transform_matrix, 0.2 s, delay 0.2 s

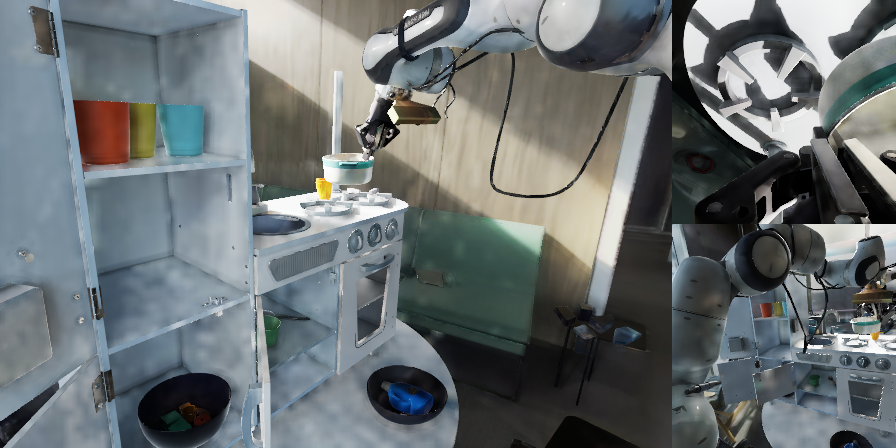R 750 -256 583, 46 -8 -89, 14 99 -2, 5. Camera 56 490 677, 71 -66 -26, -67 -74 4
matrix: -0.878 0.142 0.457 0.750 0.117 0.990 -0.082 -0.256 -0.464 -0.018 -0.886 0.583; gripper: 0.005

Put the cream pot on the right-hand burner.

matrix: -0.871 0.178 0.458 0.771 0.158 0.984 -0.082 -0.318 -0.465 0.001 -0.885 0.575; gripper: 0.000
